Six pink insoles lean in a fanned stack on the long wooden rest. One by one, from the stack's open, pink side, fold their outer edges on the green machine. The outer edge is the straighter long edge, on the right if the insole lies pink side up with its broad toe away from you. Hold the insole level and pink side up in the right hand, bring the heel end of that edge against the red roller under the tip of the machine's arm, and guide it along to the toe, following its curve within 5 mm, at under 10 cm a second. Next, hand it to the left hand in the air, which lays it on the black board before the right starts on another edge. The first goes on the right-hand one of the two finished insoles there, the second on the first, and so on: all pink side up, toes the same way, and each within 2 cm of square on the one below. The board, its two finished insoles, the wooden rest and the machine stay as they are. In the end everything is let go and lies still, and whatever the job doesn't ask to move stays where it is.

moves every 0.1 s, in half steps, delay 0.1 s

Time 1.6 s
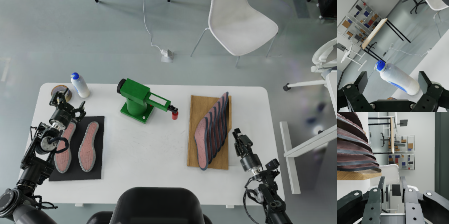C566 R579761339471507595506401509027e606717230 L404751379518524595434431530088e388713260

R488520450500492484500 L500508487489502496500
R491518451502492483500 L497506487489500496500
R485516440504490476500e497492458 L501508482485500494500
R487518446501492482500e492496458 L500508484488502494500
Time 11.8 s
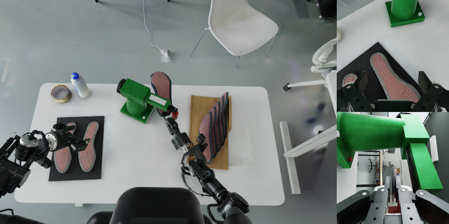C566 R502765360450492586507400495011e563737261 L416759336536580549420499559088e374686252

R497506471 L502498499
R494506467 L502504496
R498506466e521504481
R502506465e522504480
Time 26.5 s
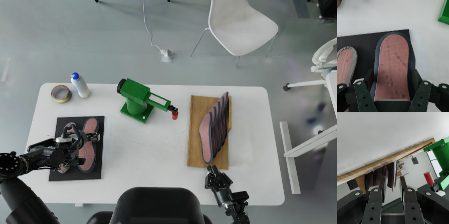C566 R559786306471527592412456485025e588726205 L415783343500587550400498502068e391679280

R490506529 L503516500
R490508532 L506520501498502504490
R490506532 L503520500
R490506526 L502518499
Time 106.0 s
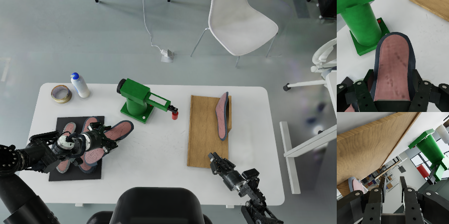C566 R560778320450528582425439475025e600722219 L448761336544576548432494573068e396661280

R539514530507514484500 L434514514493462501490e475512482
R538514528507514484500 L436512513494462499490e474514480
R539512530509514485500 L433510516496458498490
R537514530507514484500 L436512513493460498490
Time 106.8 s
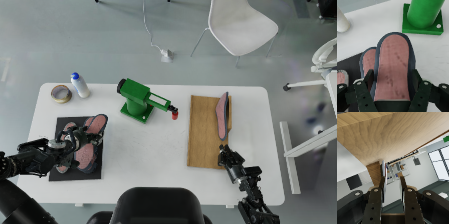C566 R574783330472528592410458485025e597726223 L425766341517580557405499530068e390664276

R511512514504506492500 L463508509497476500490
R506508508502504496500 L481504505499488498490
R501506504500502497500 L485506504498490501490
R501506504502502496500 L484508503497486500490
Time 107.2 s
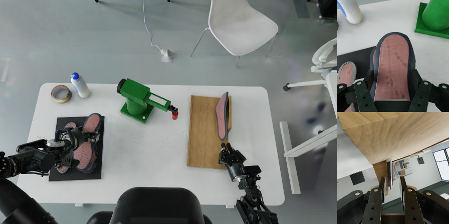C566 R576784332477527593408463488025e596728225 L420767342510581558402499518068e390665276

R499506506 L487508506497486500490
R499508506500502497500 L487508506500488500490
R500506503 L490506503500492500490e493514498
R498506501 L493510501497492500490e493516498
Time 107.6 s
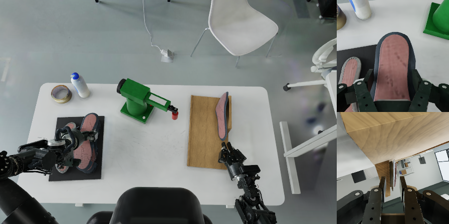C566 R577785333479527594407465489025e595729226 L417769343504582557400499509068e391666277

R500506503502500499500 L491512502497490500490
R497506503 L494512502499492498490
R496504501 L500504503
R494502499
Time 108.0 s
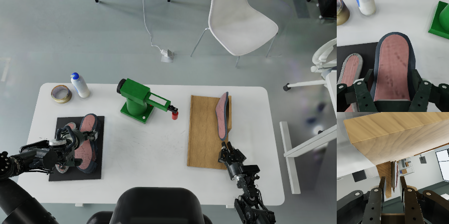C566 R578785334480527594407466490025e594729226 L415771343502583556400500503068e390668277

R496502498
R496502498
hold
hold
hold
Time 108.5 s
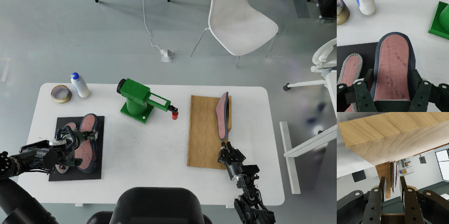C566 R577785334480527594407466489025e594729226 L415771343502583556400500503068e390668278

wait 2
R498502507 L500504500500500503490
R496504514 L500508500499500506490
R495504522 L502516499
R494506525 L502520499498500504490
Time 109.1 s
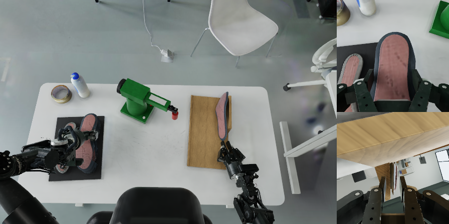C566 R577786335480527594407466489025e593730228 L416772344500583556400498503068e391669278

R494506528 L500520497
R494506528 L502518499e496522501
R495504522 L499512498501500502520e492518496
R494502518 L495508497500498500520
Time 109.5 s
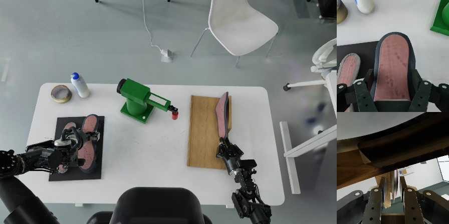C566 R576788340480527594407466489025e592732232 L416775344499583556400497503070e392672280

R496502511500500500475 L496504498498500501516
R499500506500500500475
R500500503500500500486 L499488498
R501500502500502500490 L500476500
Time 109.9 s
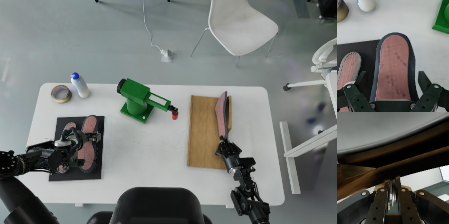C566 R575788342479526594407466489011e591732234 L416776344499583556400496503087e391672279

R497494503500500500490 L499456498
R493486501501500502490 L499444498502502499500e478472469
R474476506502498506490 L497450497504512499500e473478463
R458470511502496509490 L495462494507520499500
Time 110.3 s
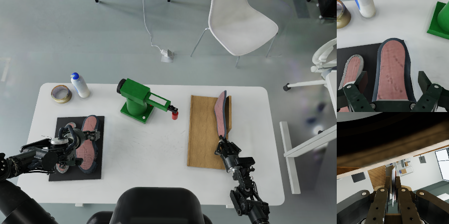C566 R573786342479526594407465489011e591732234 L416767343500583556400497506087e388668275

R442474521503492507490 L497478490504520499500
R433482528506490508490 L494484489503518500500
R440488528505492506490 L495490491503516500500
R440492528505492506490 L497490493502514499500
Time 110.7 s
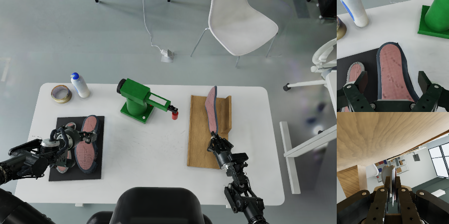C566 R562783346473522594410460483011e588734237 L416763342509580559402497520087e384665270

R435496532504492505490 L498490491502516499500
R439496529504492505490 L495488494504514499500
R439494529502494506490 L494490492504514499500
R435496532501494504490 L495488491503516500500
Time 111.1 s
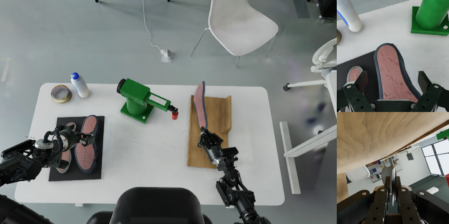C566 R550782352467519592412458477011e583736243 L417760340517579559405497531087e383664266

R437496530501494504490 L494490492503514500500
R437496527499494506490 L493488495503514500500
R433498526497494505490 L494488492503516500500
R436496523497496505490e476496540 L495490494506514501500
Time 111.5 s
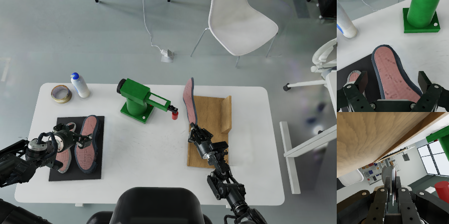C566 R540783357463519591414455475011e577738248 L417758339524578558409497541087e381663263

R435498522496496508490e475496539 L495490494504514499500
R431498520496494511490 L495490491503516500500
R433498516494494512490 L492490493503514500500
R434498510493494516490 L493490495503514500500
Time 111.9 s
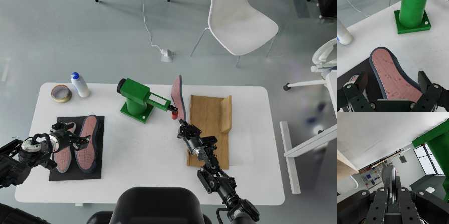C566 R525783361458520589418449473011e570737256 L417756337532576557415496553087e380663260

R428496507489494522490 L493490495503514500500
R435496506491496520490 L496492495503510500500
R438486503489498524490e478492523 L496494495503508500500
R437480502485498533490e484492521 L496496495503508500500
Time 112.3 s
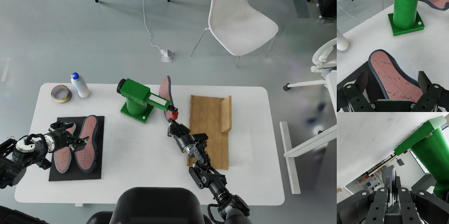C566 R512784362453520586428436475011e563737260 L416754336537574556420495560087e379663259

R446470500488496533490 L493498498
R462466500490500532490 L494500499
R477464503490504532490 L496502498
R478464502488502533490 L496502498
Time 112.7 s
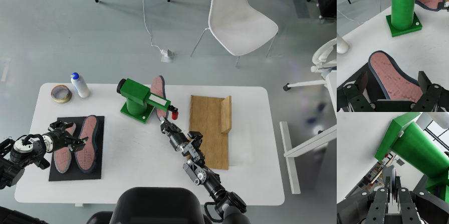C566 R502779362448516584445419481011e561737262 L416753336539573556422494562087e379663258

R487464503491502533490e508496507 L497502497
R493464503491504533490e511496507
R498470504493504529490
R501472504495504529490
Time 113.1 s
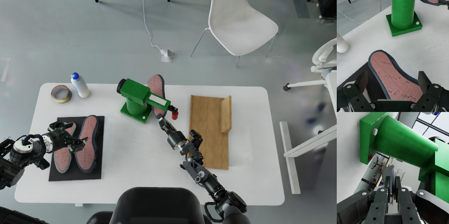C566 R499773362447510584465407489011e561737262 L416753336539574556422494562087e379663258

R503480503495504529490
R504486505494502528490e498496507
R505490503496502527490e500494510
R507490505498502523490
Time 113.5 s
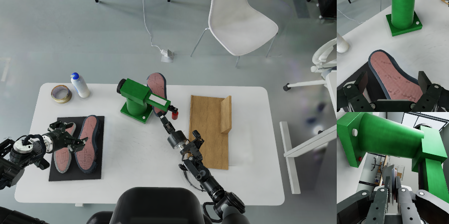C566 R498769362447503585484402493011e560737261 L416753336539574556422494562087e379663258

R508490504496502521490
R505486503499502521490
R505486503499502518490
R503488503499500514490
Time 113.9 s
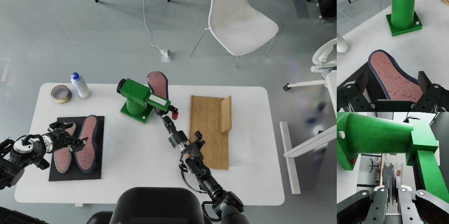C566 R499767363449495586500400494011e558737262 L416753336539574556422494562087e379663258

R501488502499500508490
R503496503e508496507
Re506496508
hold
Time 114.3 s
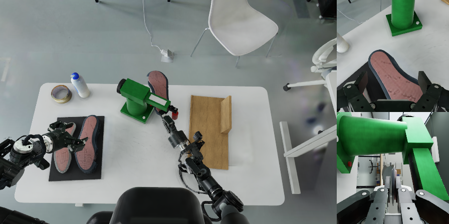C566 R499766363449493586506400496011e558737263 L416753336539574556422494562087e379663258

R504498502
R504498502
hold
hold
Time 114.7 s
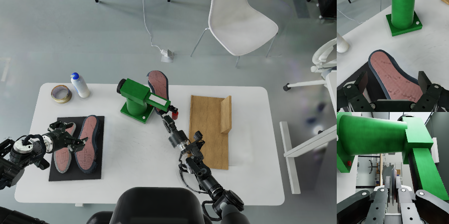C566 R499766363449493586505400495011e559736263 L416753336539574556422494562087e379663258

hold
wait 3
R503500495
R508500491
R514502489500502500490
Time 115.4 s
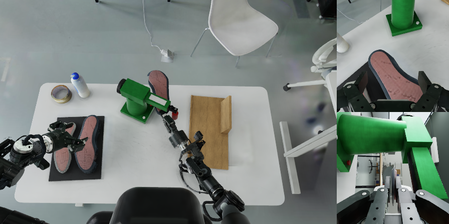C566 R499765363449493586506400495011e559737262 L416753336539574556422494562087e379663258

R516502487
R514502489
R514502489
R504502479
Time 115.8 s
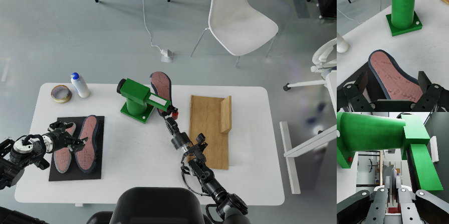C566 R502765361450493586506400495011e562737260 L416753336539574556422494562087e379663258

R495504471
R491506466500502500490e516504485
R494504467e517504483
R497502464
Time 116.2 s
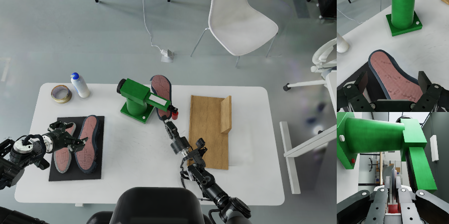C566 R502766356451493587506400495011e565738257 L416753336539574556422494562087e379663258

R501504466498502501490
R504506466
R505506465498504501490
R507504464
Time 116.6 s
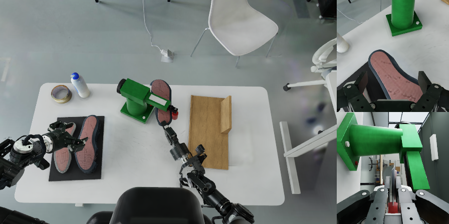C566 R501766349452492587506400495011e567740251 L416753336539574556422494562087e379663258

R505506465500504500490
R506506467
R508506465
R509504467
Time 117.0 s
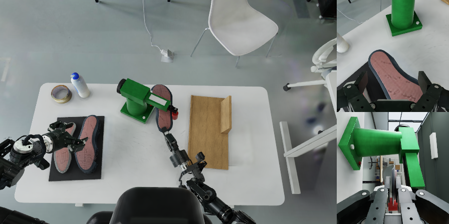C566 R502766342454492588507400495011e569741246 L416753336539574556422494562087e379663258

R509504467
R509504467
R509506467498502501490
R508506468
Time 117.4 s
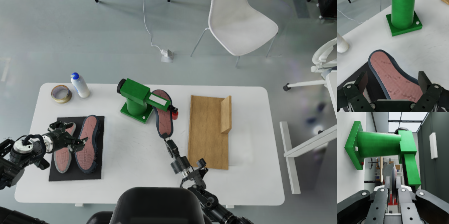C566 R503767335454492588507400495011e572741240 L416753336539574556422494562087e379663258

R506506467
R508504465
R508504465
R506502467501500502490
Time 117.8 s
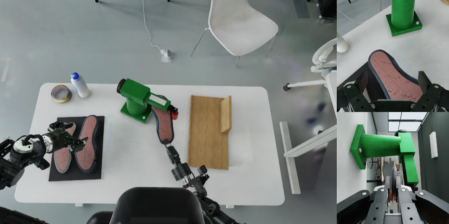C566 R504767328454493589507400495011e574741235 L416753336539574556422494562087e379663258

R506502467
R506500467500498500490
R508498465
R509494467
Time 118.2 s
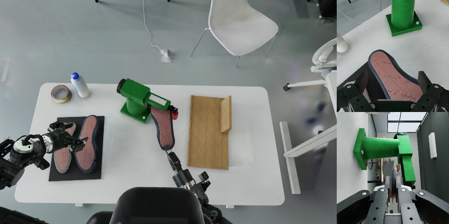C566 R505767323454492588508400495011e575740231 L416753336539574556422494562087e379663258

R510494468
R513492469500498500490
R515492470
R517490471e511490463
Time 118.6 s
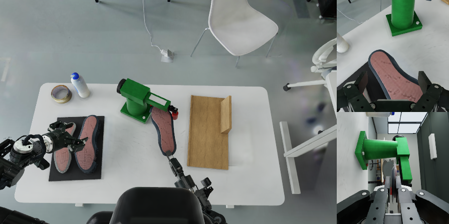C566 R507766315453492588508400496011e579738226 L416753336539574556422494562087e379663258

R517490471e509490460
R520494474498500501490
R521492475
R524490476500498500490
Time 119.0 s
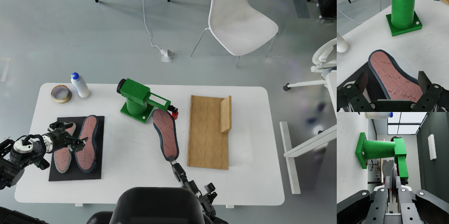C566 R510764310452492587508400496011e582736220 L416753336539574556422494562087e379663258

R525490477
R525490477500498500490e510484464 L506500501500506500500
R525490477e506484459 L510500500500510500500
R528492477 L533498496503520500500
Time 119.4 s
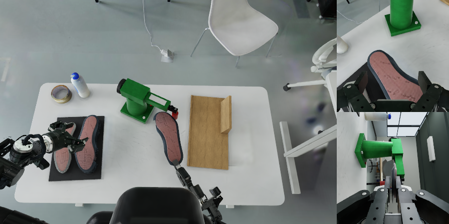C566 R514762305450492586509400496011e586733215 L416753336540574555424494564087e379663259

R526492479498500501490 L552496491506528501500
R527492483 L568496489506534501500
R527492483500498500490 L577496487506534501500
R520494489e500488474 L558496492504524502500
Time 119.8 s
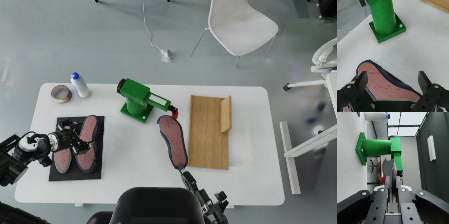C566 R519760301450492586509401497011e588729211 L426753334549572548438491578087e381663262

R521494491e496490473 L558496489503524500500
R522494490 L568494489504530499500
R521496491 L561494489504526499500
R521496494 L558496489506524501500
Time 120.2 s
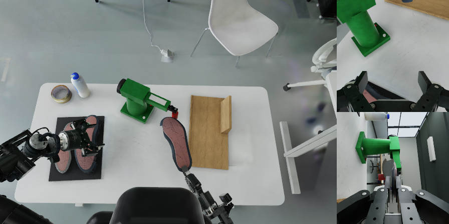C566 R523759299449492586509400497011e590726207 L438752332557571541453488587087e383663267

R525494496501498502490 L567496484506530501500
R520496496e494492479 L557496488504526499500
R520498496e488494476 L557496488504526499500
R522498495 L566496483504530499500
